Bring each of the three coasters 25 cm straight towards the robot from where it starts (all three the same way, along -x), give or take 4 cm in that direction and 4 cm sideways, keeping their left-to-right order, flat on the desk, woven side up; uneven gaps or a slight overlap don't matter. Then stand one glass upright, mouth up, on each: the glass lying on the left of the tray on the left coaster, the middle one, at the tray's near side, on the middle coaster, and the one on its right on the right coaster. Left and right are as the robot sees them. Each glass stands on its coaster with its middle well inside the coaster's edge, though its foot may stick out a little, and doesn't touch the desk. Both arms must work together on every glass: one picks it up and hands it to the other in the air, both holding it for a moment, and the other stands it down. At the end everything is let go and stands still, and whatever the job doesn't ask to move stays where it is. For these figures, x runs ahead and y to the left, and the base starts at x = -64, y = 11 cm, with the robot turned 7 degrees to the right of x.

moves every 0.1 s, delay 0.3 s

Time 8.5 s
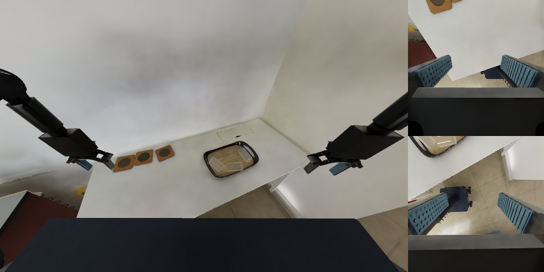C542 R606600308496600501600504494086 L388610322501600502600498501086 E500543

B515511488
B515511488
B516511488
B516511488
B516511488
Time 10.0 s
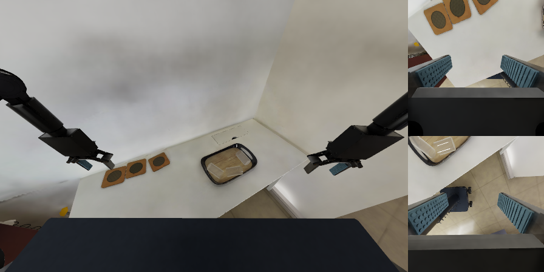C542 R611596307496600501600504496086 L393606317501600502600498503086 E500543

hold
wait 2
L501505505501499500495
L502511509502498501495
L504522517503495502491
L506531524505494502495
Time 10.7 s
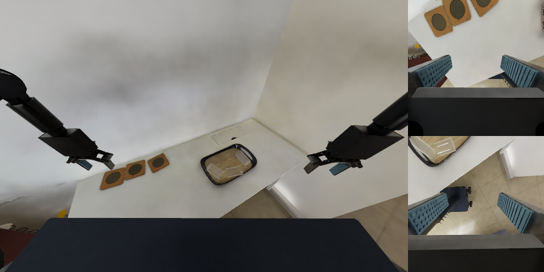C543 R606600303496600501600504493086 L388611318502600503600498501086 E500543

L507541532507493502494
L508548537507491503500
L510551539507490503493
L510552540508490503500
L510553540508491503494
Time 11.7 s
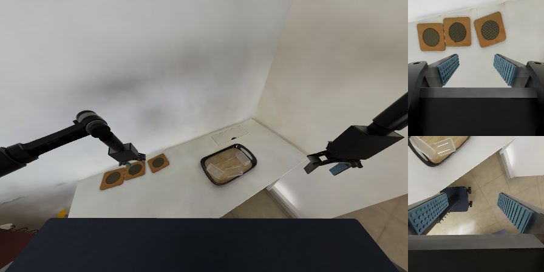C543 R606600303496600501600504493086 L396653352488596525594503533065 E500543

L512552539508491503495
L512551539508491503500
L508546536506493503500
L505541533505495502500
L501531526503496501500
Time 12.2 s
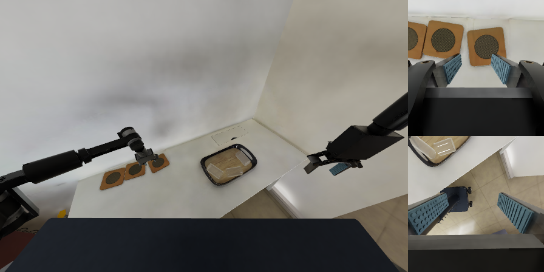C543 R606600303496600501600504493086 L401681374477590537586501551056 E500543

L499522519502497501500
L498513512
L498508507
L499503504
hold
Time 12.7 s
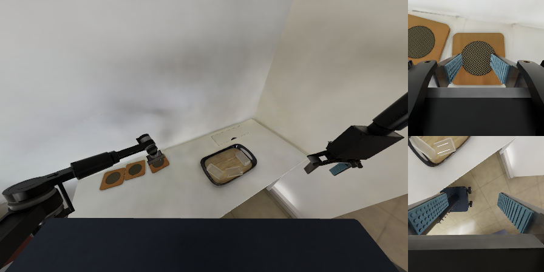C543 R606600303496600501600504493086 L401698389471586541581499559055 E500543

hold
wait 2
L495501505501500501500
L491503511503500502500
L484505522506501504500
L478506531508501506500
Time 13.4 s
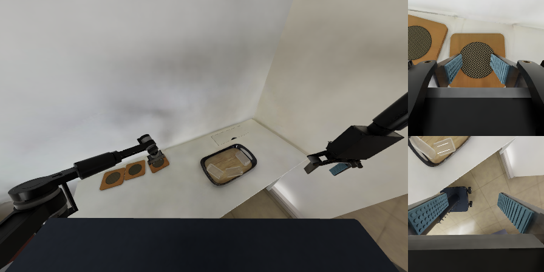C543 R606600303496600501600504493086 L400699391470586541581499559055 E500543

L476507534508500506500
L477509534508500506500
L483511525506500505500
L489512516504500504500
L497511507
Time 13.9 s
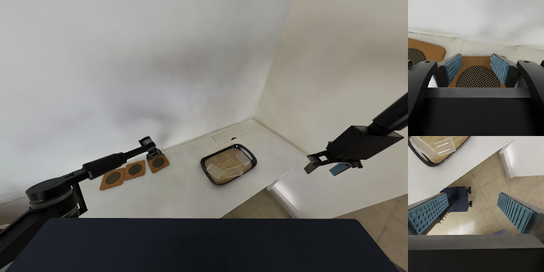C543 R606600303496600501600504493086 L390701405464578552581499558055 E500543

L503510500
L508506492500501499500
L510502486499501498500
L514501476496501498500
L520501468495500497500
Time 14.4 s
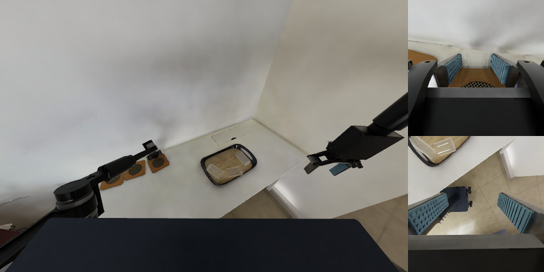C543 R606600303496600501600504493086 L387707410461573556581500558055 E500543

L523501465494501496500
L524501463493501495500
L523500463494501496500
L525500463494501496500
L525501463494501496500
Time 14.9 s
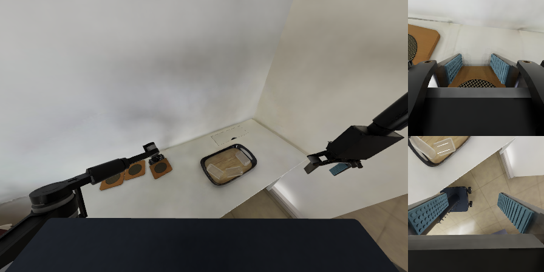C543 R606600303496600501600504493086 L397707396466579550582499557055 E500543

L525501463494501496500
L525500462493501495500
L525500462493500495500
L523500465494500496500
L523500466495500496500
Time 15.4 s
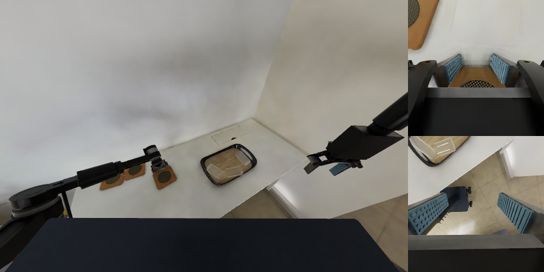C543 R606600303496600501600504493086 L412708373474588540584499555055 E500543

L515498476496500497500
L508495487497500499500
L495488500
L484481510500501500500
L465484513502504501500
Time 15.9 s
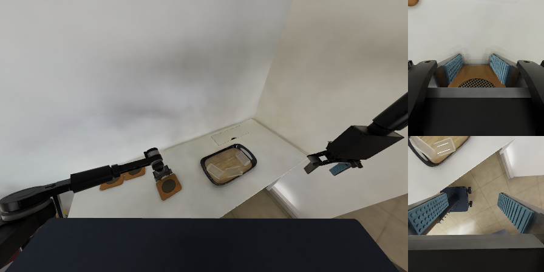C543 R606600303496600501600504493086 L421708359480592532584499555055 E500543

L450489513503505501500
L439495510504505502500
L434498509504506502500
L432499509504507502500
L432499509504507502500
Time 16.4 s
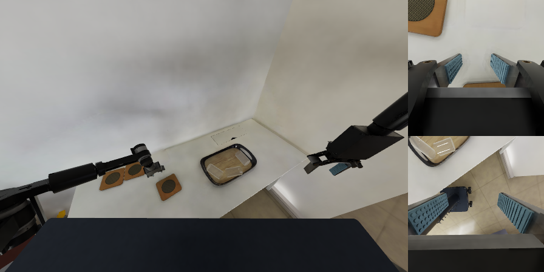C543 R606600303496600501600504493086 L405701364480591536587499549055 E500543

L435500509504506502500
L438501510504505502500
L453506512503503501500
L466510514501502500500
L480509512
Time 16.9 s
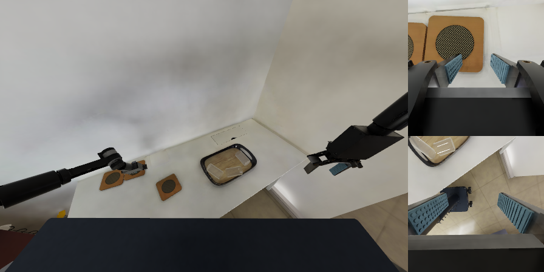C543 R606600303496600501600504494086 L369700371483587546594500535055 E500543

L493507509
L498504505
L500501501
hold
hold
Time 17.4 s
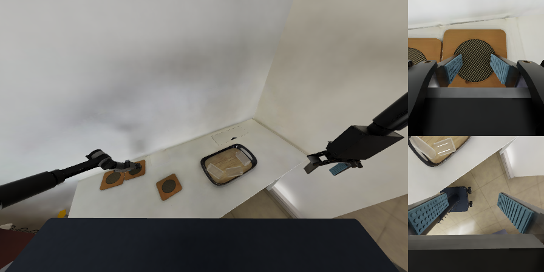C543 R606600303496600501600504493086 L359704376484587547594500533055 E500543

L500503500
L501506500
L500508500
L500508500
L502505497
L505503493
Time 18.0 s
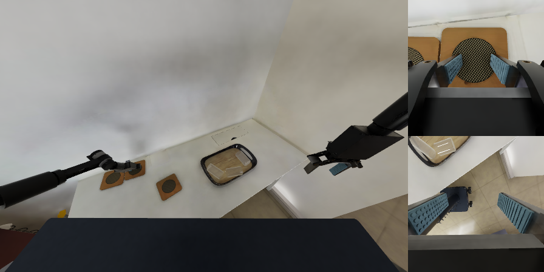C543 R606600303496600501600504493086 L359706376484587547594500533055 E500543

L505502491
L505502490
L505502490
L505502490
L512509483
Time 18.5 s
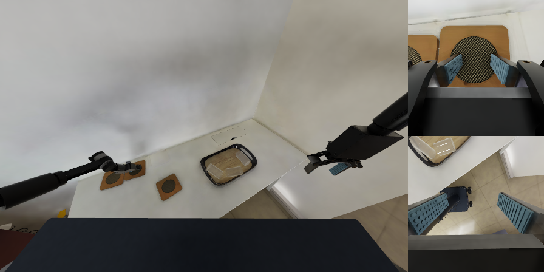C543 R606600303496600501600504493086 L360707375483586548594500533055 E500543

L504503492
L514511482
L506503491
L514508483
L506496493
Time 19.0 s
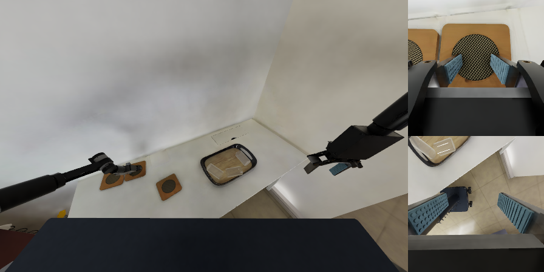C543 R606600303496600501600504494086 L360706373483586548594500534055 E500543

L511498489
L503493497
L498490502
L498490502
L499495501
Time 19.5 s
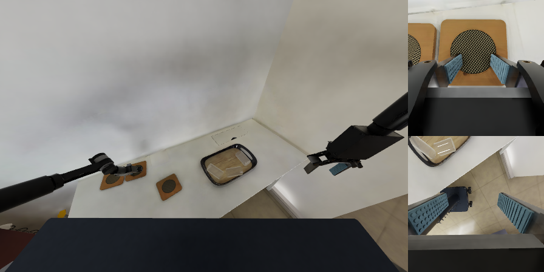C543 R606600303496600501600504493086 L364705370484587547594499533055 E500543

hold
L500501500
L500502500
L500500500
L500500500
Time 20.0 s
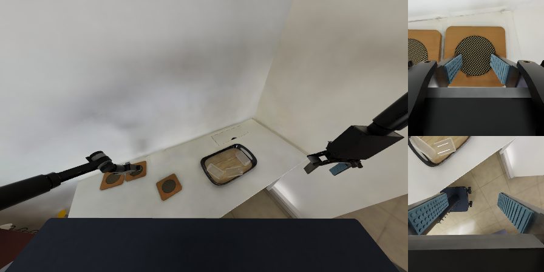C543 R606600303496600501600504493086 L363702370484587547594499533055 E500543

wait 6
L498500506
L495501513
L491501525502500500500
L487501535
L486502540502501501500
L486502542503500501500
L489505534
L492507527502500500500
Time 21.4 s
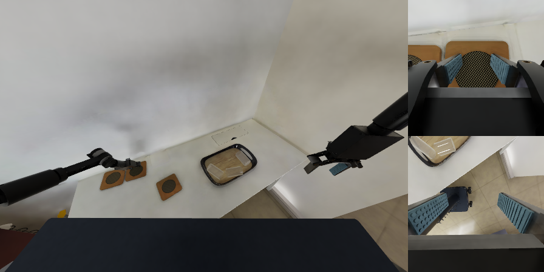C543 R606600303496600501600504493086 L358703382483586549595500533055 E500543

L497509515
L500511506
L503509497
L504504492
L509502481498498499500
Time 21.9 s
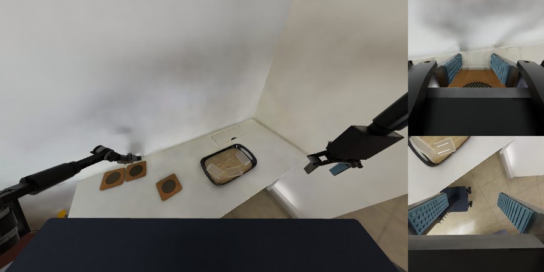C543 R606600303496600501600504493086 L353706396482584552595500533055 E500543

L512501472497496499500
L515500466497496499500
L516499462496495499500
R495504503500499501500 L517500460496494499500
R491509506500497501500 L518500461496494499500
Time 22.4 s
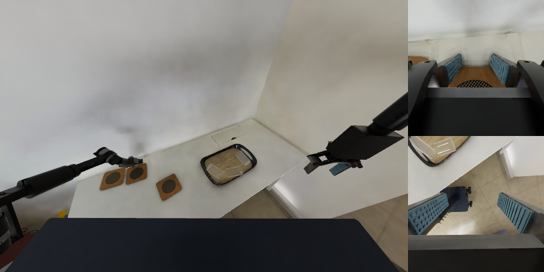C543 R606600303496600501600504493086 L358708388482585549593499537055 E500543

R480521515501493503500 L518500461496495499500
R471531522502490505500 L518499461496495498500
R465537525502489506500 L518500461496495498500
R462540527502488506500 L518500461497495499500
R461542528502488506500 L520500462497498499500
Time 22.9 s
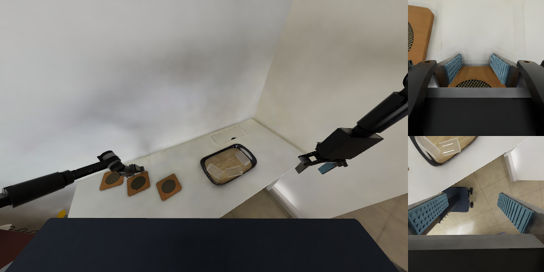C543 R600606307493600502600507501086 L367708367480589540588499547055 E500543

R461543528502488506500 L521500463496499498500
R461542528502488506500 L516499471497499498500
R461542528503488506500 L511498480498500499500
R460542528504488506500 L501491494
R460542527504488505500 L494484505
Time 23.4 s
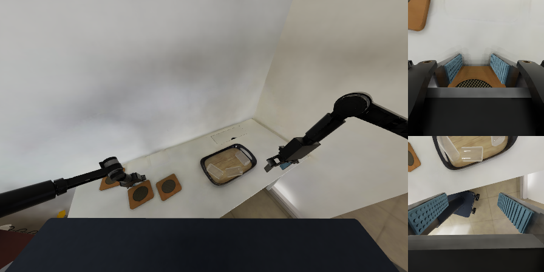C543 R580627323481598504595518524086 L377708347481592534585499552055 E500543

R460542527504488505500 L477484511501499501505
R460542528504488506500 L463486512502499501505
R460542528504488506500 L448492510502498501510
R460542527504488506500 L439498508503497502508
R459542527505488506500 L435500507503497502511
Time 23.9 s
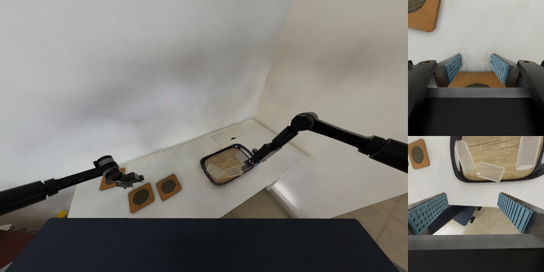C543 R560649339470595507585524547086 L374703346481592533585499552056 E500543

R459542527505489506500 L435500506503497502508
R460541525505490506500 L439501507503496502508
R461541524505490505500 L443503508503497502505
R467536517503493504500 L457507512
R473532510501496503500 L469511514
